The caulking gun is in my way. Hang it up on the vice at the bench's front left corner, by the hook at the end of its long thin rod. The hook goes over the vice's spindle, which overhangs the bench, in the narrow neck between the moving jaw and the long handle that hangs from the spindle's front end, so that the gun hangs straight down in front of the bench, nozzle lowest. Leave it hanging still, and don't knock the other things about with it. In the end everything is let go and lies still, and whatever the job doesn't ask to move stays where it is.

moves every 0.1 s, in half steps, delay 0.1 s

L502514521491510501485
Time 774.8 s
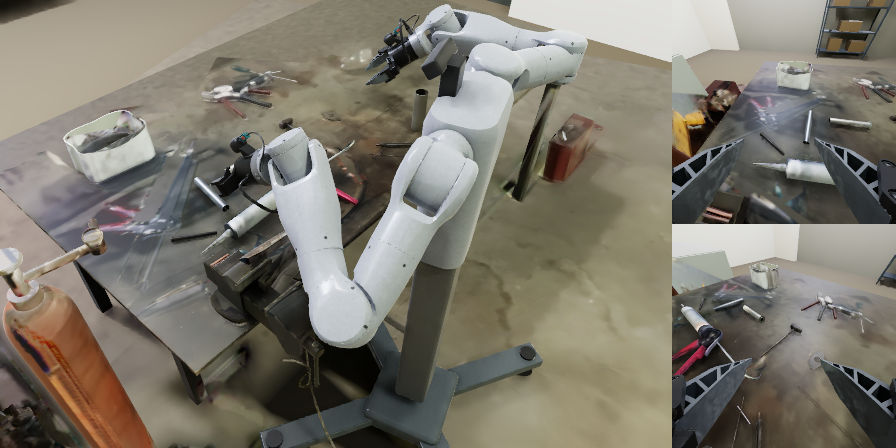C544 R523687601419559504504498600082e643650560 L438683478430555545554499584082e506680382

L502528539484520501485
L506538552478526500492e460478520
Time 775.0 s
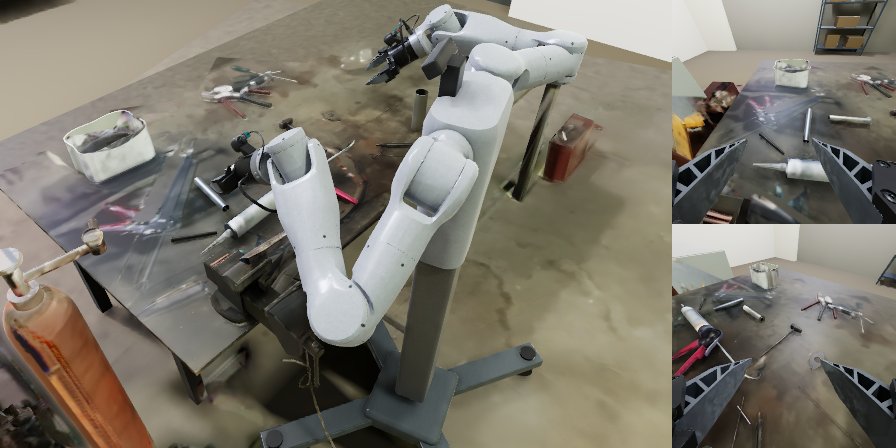C544 R523687601419559504504498600082e643650560 L438686482433558547560504580069e503679384

L507540553477526501500e456472520
L506540549476528504500
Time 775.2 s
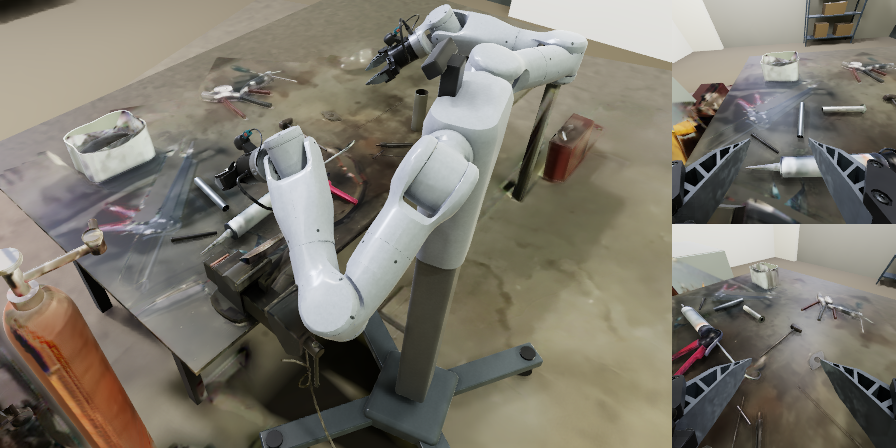C544 R523687601419559504504498600082e643650560 L439691488438561548567511573068e500678386

L509542549477528501500
L508540545477528501500e453452520
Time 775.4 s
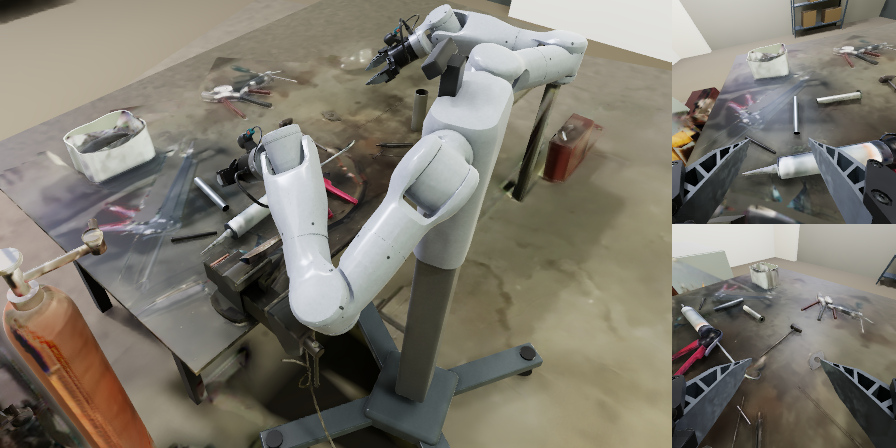C544 R523687601419559504504498600082e643650560 L441695493443565549575517564068e496675389

L506536542477528501500e449434517
L502532532475526502500
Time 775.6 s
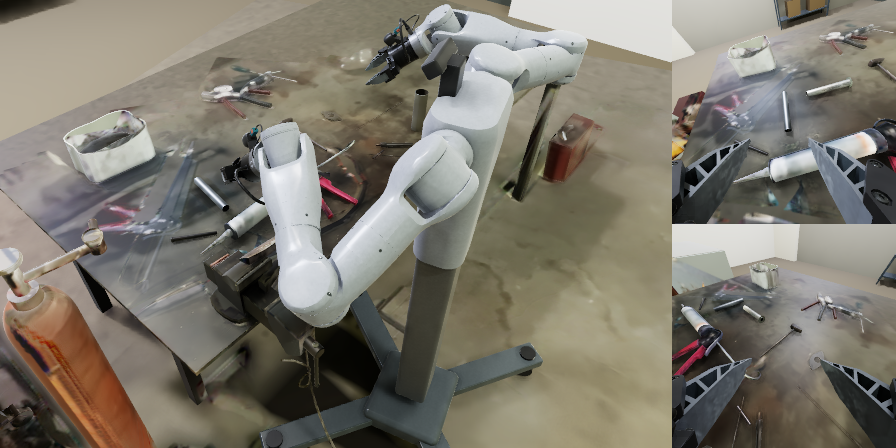C544 R523687601419559504504498600082e643650560 L442699497448569550581522554068e491670391

L505528533475528502500
L507526532474528501500e453420534
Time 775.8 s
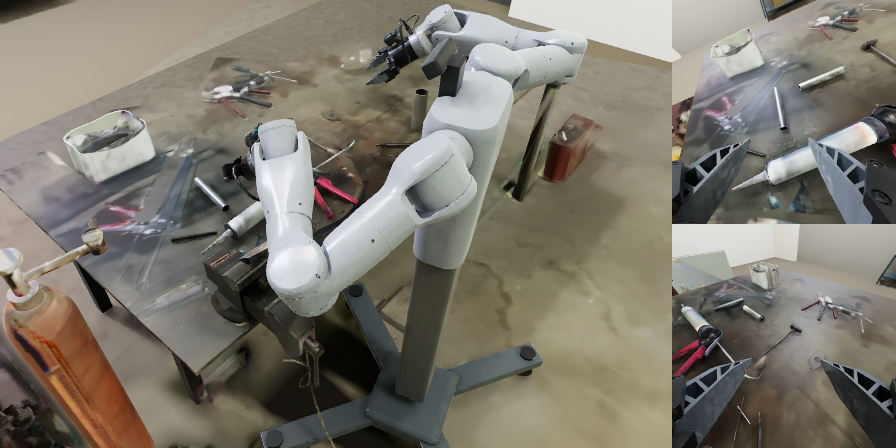C544 R523687601419559504504498600082e643650560 L443703501453574549586526543068e486663393

L505522528472526502500
L502516525473526503500
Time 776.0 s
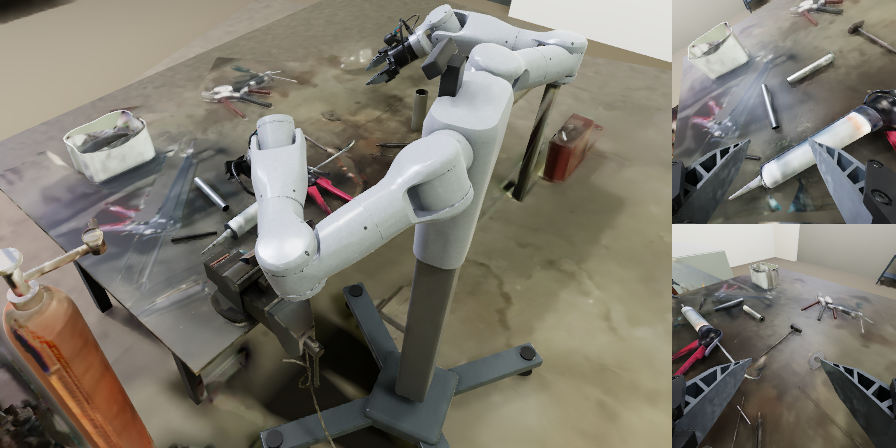C544 R523687601419559504504498600082e643650560 L445706504458579546590529532068e482656397

L507516524473526503500
L504514521472524502500
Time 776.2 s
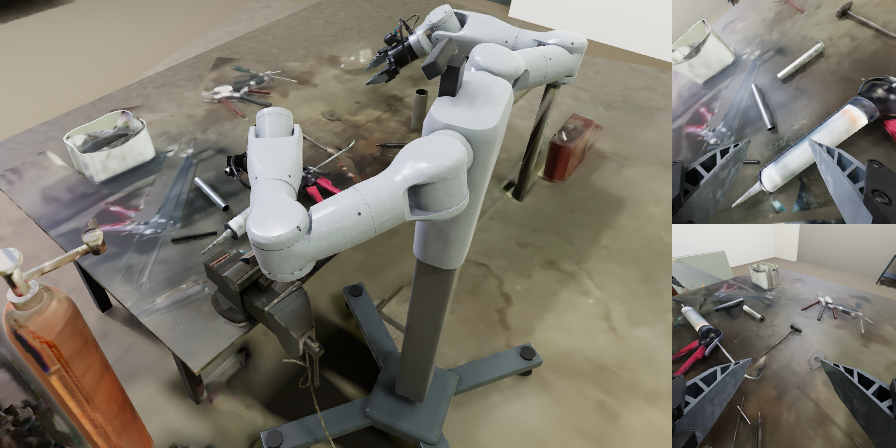C544 R523687601419559504504498600082e643650560 L446708506463583542593532520068e479648403

L507510522472526502500
L506508520471524503500
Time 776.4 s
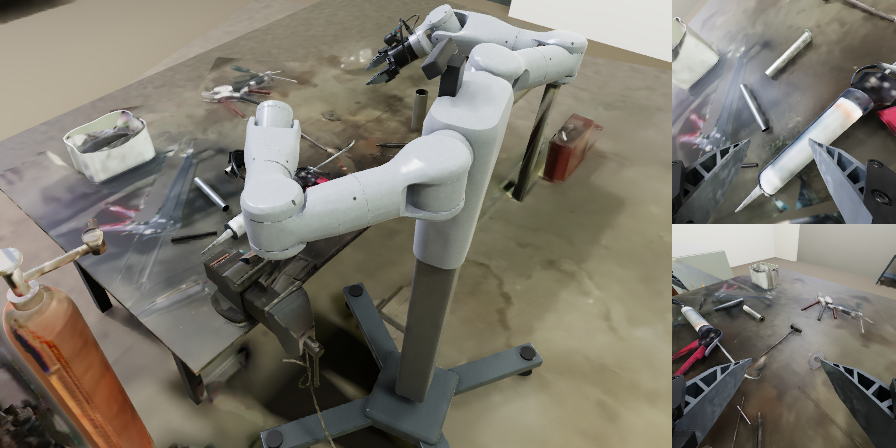C544 R523687601419559504504498600082e643650560 L447710509467587537594532508068e476641409

L509508518471524503500
L508506516471524503500
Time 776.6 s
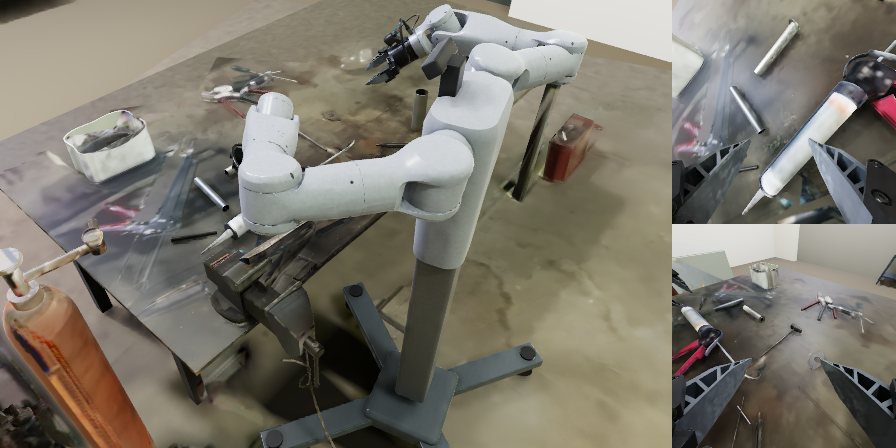C544 R523687601419559504504498600082e643650560 L449711510470590531594533496068e475634416

L510506515471522503500
L511504517471522503500
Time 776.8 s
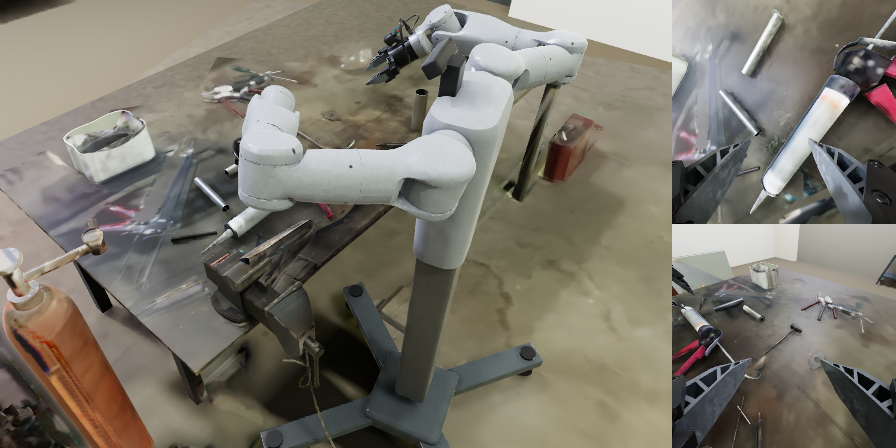C544 R523687601419559504504498600082e643650560 L451712512472593523594532485068e475628423

L514504517471522503500e521424596
L514504517469522504500e532422601
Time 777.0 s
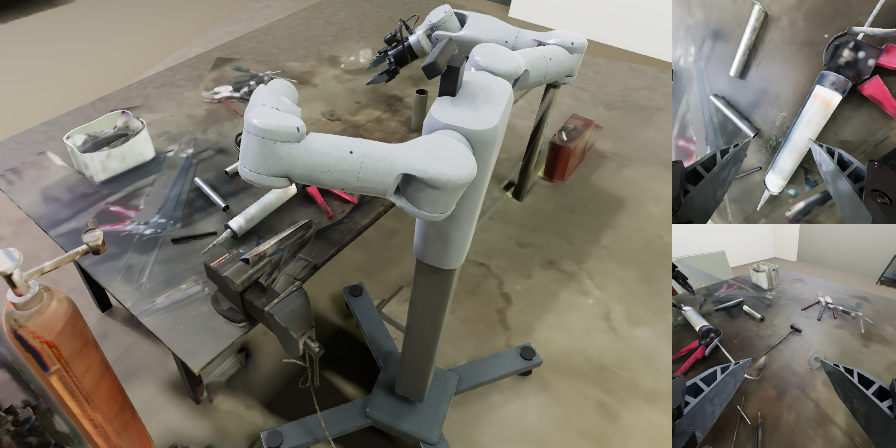C544 R523687601419559504504498600082e643650560 L453713514475595516592528474068e477622433

L511500512467522505500
L514500514467522505500
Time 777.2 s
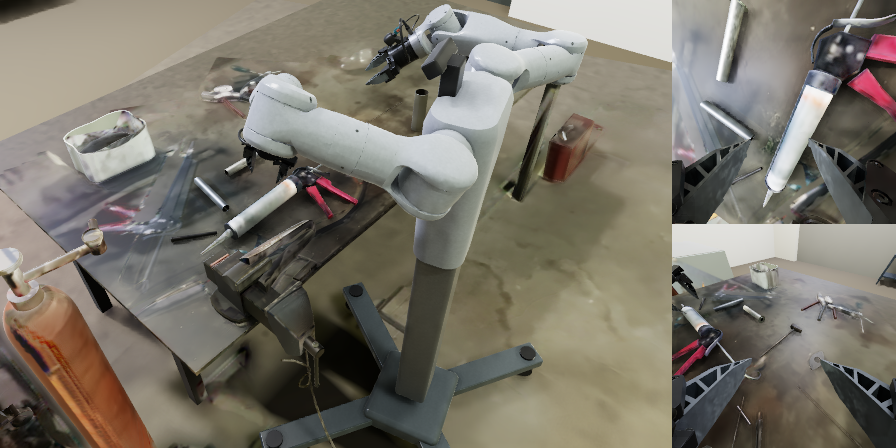C544 R523687601419559504504498600082e643650560 L455713515475597507590525464068e480616442

L517502515468520507500
L521502517470520506500e561464601
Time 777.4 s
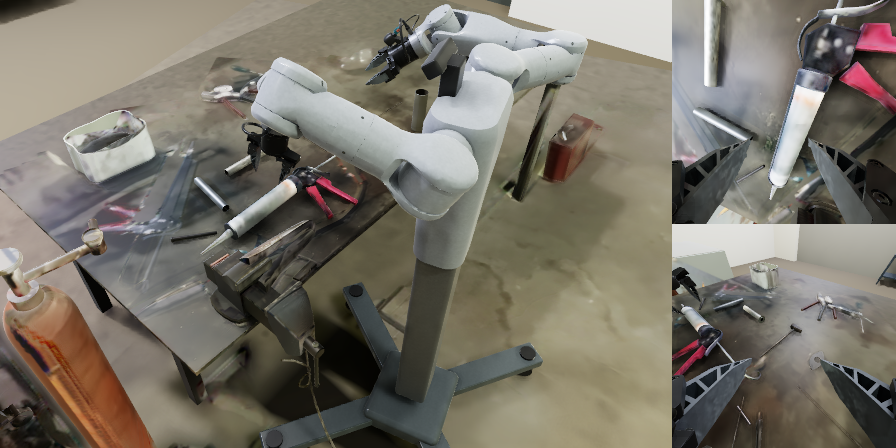C544 R523687601419559504504498600082e643650560 L457714516474597497586522454068e484613452

L524502515469520504500e571470602
L517498510471518510500
